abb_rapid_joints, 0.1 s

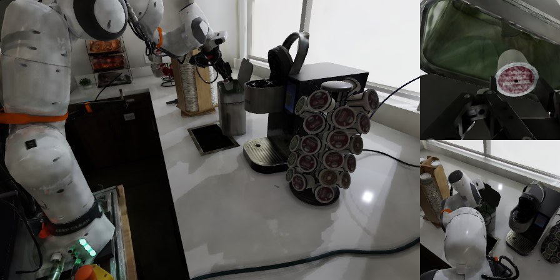R joints 16 22 15 -92 -29 137 45, 694 340 256, 49 1 -87, -2 100 0, 49. Camera 204 -541 495, 33 80 -49, 90 -43 -9
MoveAbsJ [15.9,21.8,15.4,-92.1,-28.9,137.3,44.8], vmax, fine, tool0;
g_MoveTo 49.5;

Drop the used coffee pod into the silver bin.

MoveAbsJ [16.1,21.8,15.2,-91.8,-29.2,137.6,45.3], vmax, fine, tool0;
g_MoveTo 9.7;
